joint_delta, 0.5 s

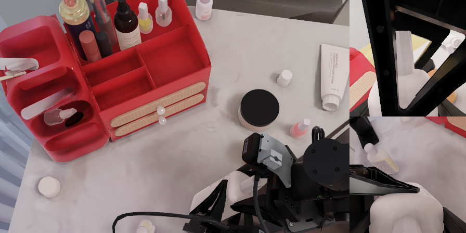R joints 74 24 32 -46 -2 21, 49 -111 168, 18 77 -61, 85 -43 -30, 63. L joints -106 108 40 65 -70 26, 46 -99 151, 80 -59 -2, -53 -70 -49, 48. Camera -39 24 829, 34 -8 -94, -23 -97 0

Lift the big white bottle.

R502494507502499503525 L500499498501500500457
